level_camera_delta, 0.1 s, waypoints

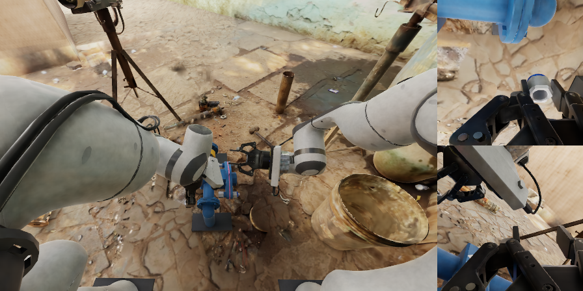R 49 549 402, -99 1 13, 10 -63 77, 48. L -124 657 258, -21 95 -25, 18 -21 -96, 31. Camera 919, 0 76 64, 100 1 0

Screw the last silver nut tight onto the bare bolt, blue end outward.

R497502498564501487499 L521480525486481486469
